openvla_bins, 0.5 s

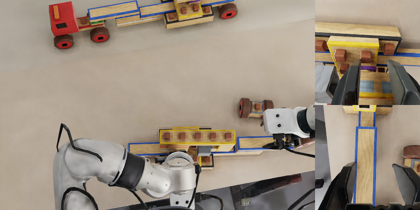R 246 68 865, -50 31 81, -8 -95 31, 46. L 43 125 863, 1 0 100, -100 6 1, 30. Camera 929, 0 -32 -95

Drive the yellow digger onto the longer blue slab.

128 128 128 128 128 128 149 129 127 118 128 128 128 93
